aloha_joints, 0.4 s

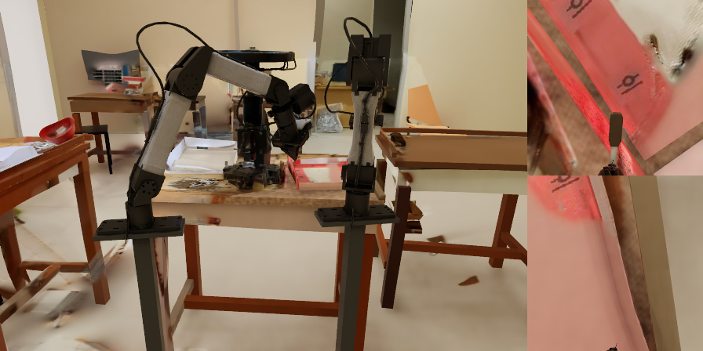R joints -24 78 64 -60 0 0, 257 -397 134, 24 -11 -96, -41 -91 0, 0. L joints -68 116 95 -43 -15 -26, 226 -159 105, 39 -30 -87, -63 -78 -1, 1. Camera -873 83 413, 94 -12 -31, -13 -99 0
[-1.181, 2.029, 1.663, -0.746, -0.257, -0.448, 0.01, -0.420, 1.357, 1.110, -1.046, 0.004, -0.007, 0.00]

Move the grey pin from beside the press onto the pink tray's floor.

[-1.211, 2.247, 2.025, -0.929, -0.285, -0.527, 0.00, -0.420, 1.357, 1.110, -1.046, 0.004, -0.007, 0.00]
